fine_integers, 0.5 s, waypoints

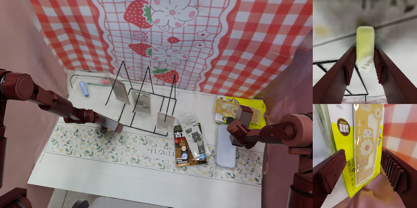R 551 -362 82, 64 -6 -76, 76 -7 65, 47. L 453 235 16, 25 -7 -97, 28 96 0, 24. Camera 85 -44 1146, 41 6 -91, 14 -99 0
55064,-36208,8192,18849,17188,6268,4730,45283,23531,1594,4098,28505,-496,2435

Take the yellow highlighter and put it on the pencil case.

55066,-36214,8193,18849,17188,6269,4766,44920,23443,4003,4101,28512,-498,1757
